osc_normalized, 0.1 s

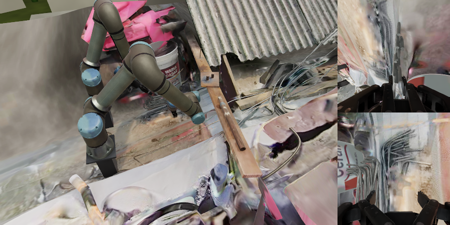R 499 49 49, 14 58 -80, 10 -82 -57, 87. L 385 280 33, 72 -37 -59, 9 89 -45, 20. Camera 216 -903 1032, 18 67 -72, 97 -26 0

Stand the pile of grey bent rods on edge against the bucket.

[0.000, 0.000, 0.000, 0.000, 0.000, 0.000, -1.00, -0.001, 0.005, -0.008, -0.011, -0.004, -0.002, 1.00]
